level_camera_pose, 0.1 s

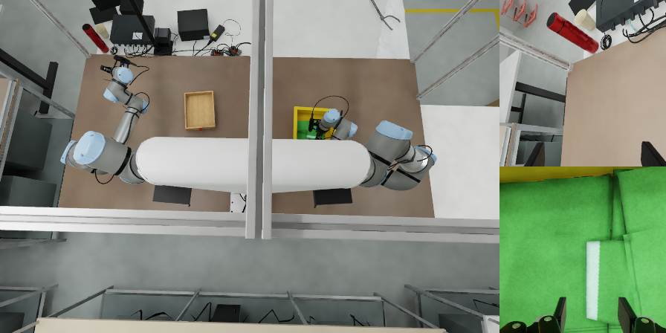R 457 1581 560, -1 100 0, 17 0 99, 51. L -833 1370 896, -61 62 49, 72 70 2, 87. Camera 1655, 0 98 21, 100 0 0
R614895390499600500517500599051 L292843474439562549572570502087

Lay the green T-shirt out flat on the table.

R615899390500600500517500599036
